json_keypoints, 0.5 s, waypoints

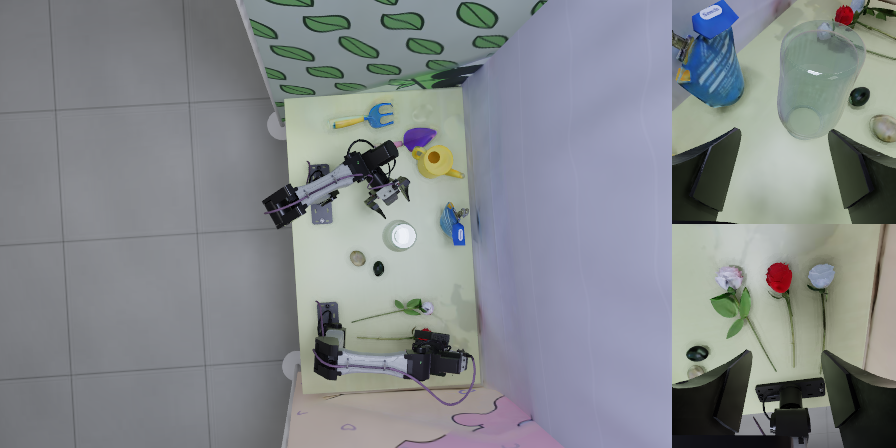R 275 -262 200, 33 -5 -94, -16 -99 0, 69. L 229 168 154, 55 -81 -22, -83 -55 -3, 87. Camera -18 110 2007, 3 1 -100, 100 -6 3
{"right": {"points": [234.6, -255.9, 313.2, 281.9, -218.1, 200.4, 267.4, -306.1, 200.1]}, "left": {"points": [163.6, 264.9, 180.7, 184.6, 138.3, 152.3, 273.5, 197.5, 155.3]}}

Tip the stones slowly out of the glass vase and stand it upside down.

{"right": {"points": [235.2, -255.3, 313.1, 282.1, -216.8, 200.3, 267.8, -305.5, 199.9]}, "left": {"points": [160.3, 263.8, 185.7, 181.7, 137.4, 156.8, 270.3, 197.3, 158.4]}}
